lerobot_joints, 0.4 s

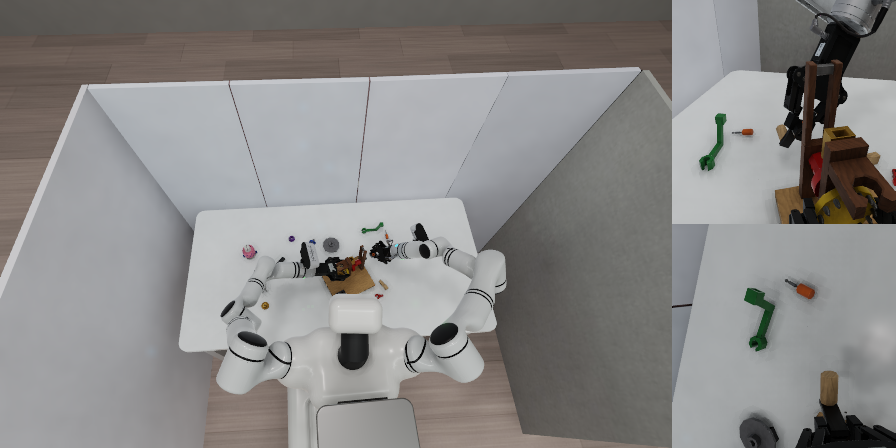R joints 50 76 -155 -71 105 24 78, 435 -147 87, 34 43 -84, -75 -41 -51, 21. L joints -37 -111 -68 -39 -113 55 285, 377 -18 83, 20 -84 -51, -97 -23 0, 55. Camera -120 43 1356, 48 -3 -88, -4 -100 1
{"right_j1.pos": 50.0, "right_j2.pos": 75.8, "right_j3.pos": -155.5, "right_j4.pos": -70.7, "right_j5.pos": 105.4, "right_j6.pos": 24.1, "right_j7.pos": 77.6, "right_grip.pos": 34, "left_j1.pos": -37.4, "left_j2.pos": -111.0, "left_j3.pos": -68.5, "left_j4.pos": -38.7, "left_j5.pos": -113.3, "left_j6.pos": 55.0, "left_j7.pos": 285.3, "left_grip.pos": 89}

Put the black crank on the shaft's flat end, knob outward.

{"right_j1.pos": 48.4, "right_j2.pos": 77.0, "right_j3.pos": -153.5, "right_j4.pos": -69.7, "right_j5.pos": 108.0, "right_j6.pos": 25.4, "right_j7.pos": 75.9, "right_grip.pos": 0, "left_j1.pos": -37.4, "left_j2.pos": -111.0, "left_j3.pos": -68.5, "left_j4.pos": -38.7, "left_j5.pos": -113.3, "left_j6.pos": 55.0, "left_j7.pos": 285.3, "left_grip.pos": 21}
